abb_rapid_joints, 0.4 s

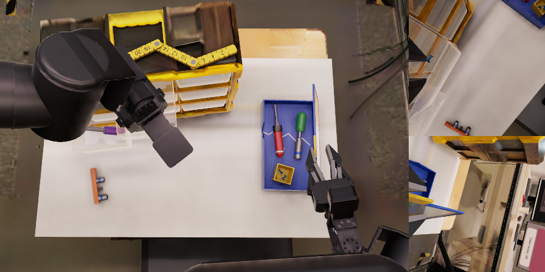R joints 27 -55 44 -120 -21 -8 -51, 266 -206 198, 93 6 -37, 15 -97 20, 28. L joints -117 45 -138 -132 9 24 -53, 327 158 296, 0 0 -100, -61 79 0, 21. Camera 164 49 975, 18 0 -98, -1 -100 0
T_ROB_R: MoveAbsJ [27.0,-55.4,43.8,-119.9,-21.0,-8.3,-50.7], vmax, fine, tool0;
T_ROB_R: g_MoveTo 27.9;
T_ROB_L: MoveAbsJ [-117.1,45.0,-138.0,-131.7,8.7,24.3,-53.1], vmax, fine, tool0;
T_ROB_L: g_MoveTo 21.3;

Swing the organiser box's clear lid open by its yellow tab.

T_ROB_R: MoveAbsJ [36.4,-66.4,37.4,-116.1,-50.0,-35.7,-34.2], vmax, fine, tool0;
T_ROB_R: g_MoveTo 28.1;
T_ROB_L: g_MoveTo 22.3;
